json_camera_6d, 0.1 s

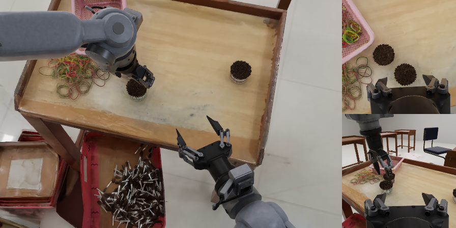R 51 25 937, -39 -65 65, 91 -38 17, 80. L -97 -85 1046, 7 24 97, 92 37 -15, 80. Camera 1193, 0 -39 -92
{"right": {"position": [0.051, 0.025, 0.937], "rotation": [-0.134, -0.657, -0.742, 0.911, -0.376, 0.168], "gripper": 0.080}, "left": {"position": [-0.097, -0.085, 1.046], "rotation": [0.394, -0.899, 0.191, 0.917, 0.369, -0.154], "gripper": 0.080}}

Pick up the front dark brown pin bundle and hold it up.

{"right": {"position": [0.051, 0.025, 0.937], "rotation": [-0.134, -0.657, -0.742, 0.911, -0.376, 0.168], "gripper": 0.080}, "left": {"position": [-0.096, -0.083, 1.052], "rotation": [0.417, -0.890, 0.185, 0.906, 0.391, -0.162], "gripper": 0.080}}
